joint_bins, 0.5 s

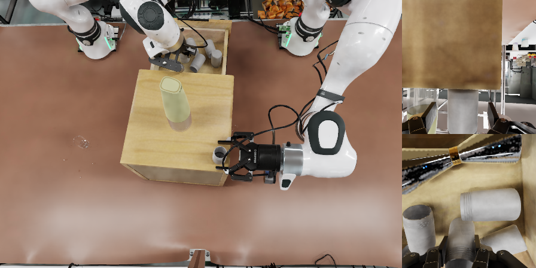R joints 20 3 34 -120 24 115 64, 230 -48 255, -37 14 -92, -36 -93 0, 40. L joints -3 42 -20 -76 -74 110 -68, 675 73 363, -10 -98 -16, 99 -11 0, 74. Camera 854 37 1046, -34 -2 -94, 0 100 -2

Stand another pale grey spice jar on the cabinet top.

127 120 128 133 130 120 129 0 131 123 128 126 130 124 126 218
